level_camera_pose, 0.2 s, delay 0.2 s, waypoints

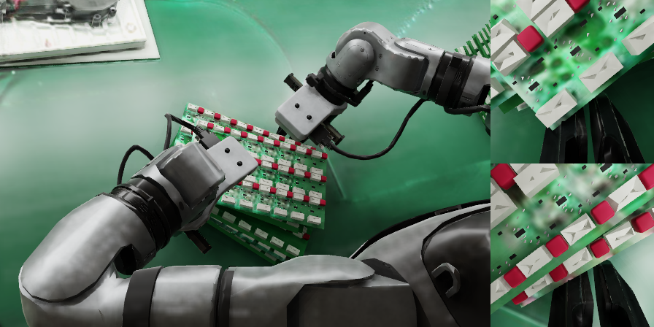R 301 712 430, -24 93 -29, -75 1 66, 7. L 175 711 306, 28 93 22, 70 -4 -71, 6. Camera 724, 29 84 46, 94 -33 0
R575678357476593471425501566007 L544678326528593522570496429006

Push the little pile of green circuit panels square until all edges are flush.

R575677356475592470425501566006 L542677330528593525571498430006
